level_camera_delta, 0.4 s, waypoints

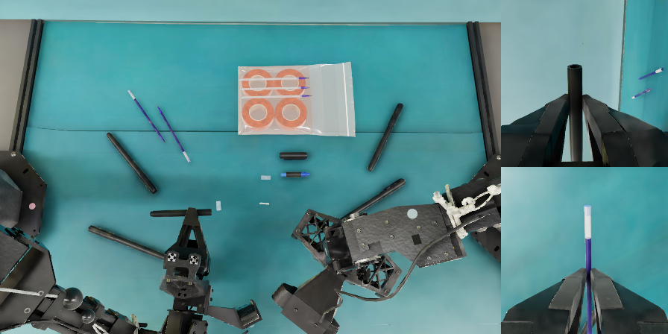R 134 729 81, 4 100 1, -82 3 58, 2. L -85 697 137, 13 -1 99, -3 100 2, 8. Camera 801, 0 95 30, 100 0 0

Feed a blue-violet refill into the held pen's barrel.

R476475538502580504498 L500501499500500500492
